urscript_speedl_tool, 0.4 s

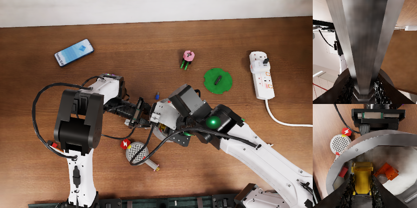R 28 731 198, -44 88 17, 33 -1 94, 21. L -2 803 239, 93 16 -33, 33 0 94, 30. Camera 906, -1 94 35, 100 1 0

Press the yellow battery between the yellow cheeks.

speedl(in_tool([-0.002, 0.003, 0.000, -0.01, 0.00, 0.03]), a=5) # right
rq_move(156) # right
speedl(in_tool([0.000, 0.000, 0.000, 0.00, 0.00, 0.00]), a=5) # left
rq_move(213) # left
